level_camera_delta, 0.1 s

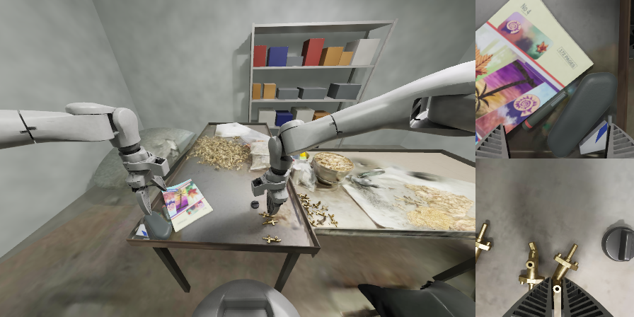R 141 539 385, 1 100 1, -23 0 97, 9. L -342 451 384, 0 100 0, -5 0 -100, 110. Base. Camera 573, -1 54 84, 100 1 0

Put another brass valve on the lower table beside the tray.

R500493498500500500491 L500500500500500500499 B500500500
